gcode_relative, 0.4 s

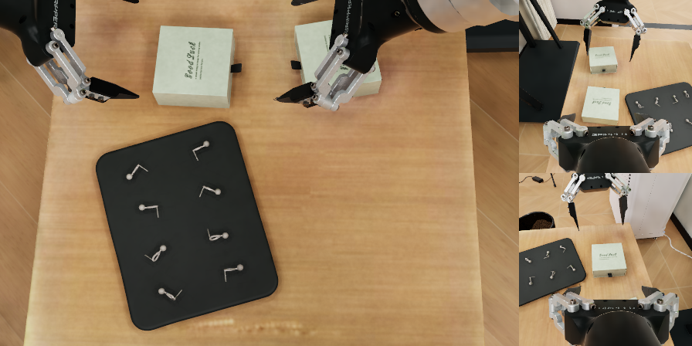R 607 19 544, 6 64 -77, 100 -9 0, 102. L 602 164 550, 8 -63 -77, -99 -12 -1, 102. Camera 303 2 1160, 28 6 -96, 6 -100 -4

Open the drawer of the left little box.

T1 G91 G1 X2.5 Y12.2 Z-8.8 A-2.0 B0.2 C2.5 S101.8
T2 G91 G1 X5.9 Y-6.7 Z-7.7 A2.4 B0.6 C-3.9 S101.8
